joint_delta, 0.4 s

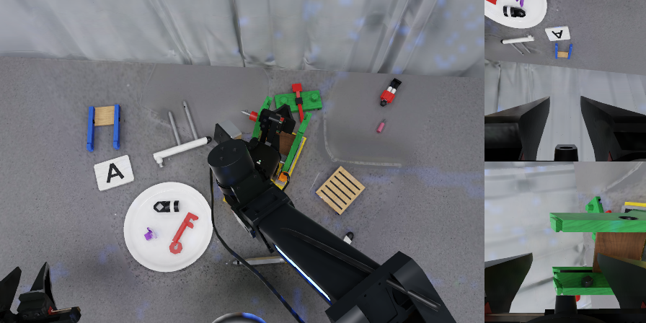R joints 34 128 76 16 54 -59, 507 -79 148, 84 -40 -38, -34 16 -93, 81. L joints 9 34 34 -35 2 0, 242 285 271, 78 10 -61, -14 99 -2, 36. Camera 235 0 768, 31 -1 -95, -2 -100 0

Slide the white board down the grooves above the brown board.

R516480484479514520501 L500500500500500500501
